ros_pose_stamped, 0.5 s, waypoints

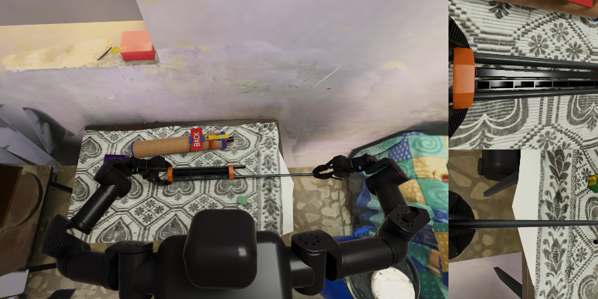R 345 -453 50, 1 62 -78, 100 -1 1, 12. L 375 240 29, 0 -54 -84, -100 0 0, 68. Camera 72 -13 1153, 35 -1 -94, -4 -100 -1
right_pose: {position: {x: 0.3448, y: -0.4529, z: 0.0499}, orientation: {x: -0.671, y: -0.664, z: -0.237, w: 0.230}}
right_gripper: {position: 0.0117}
left_pose: {position: {x: 0.3753, y: 0.2404, z: 0.0290}, orientation: {x: 0.680, y: -0.677, z: 0.198, w: 0.201}}
left_gripper: {position: 0.0684}

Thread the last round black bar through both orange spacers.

right_pose: {position: {x: 0.3448, y: -0.4535, z: 0.0496}, orientation: {x: -0.672, y: -0.663, z: -0.236, w: 0.230}}
right_gripper: {position: 0.0000}
left_pose: {position: {x: 0.3758, y: 0.2275, z: 0.0300}, orientation: {x: 0.677, y: -0.679, z: 0.200, w: 0.200}}
left_gripper: {position: 0.0517}
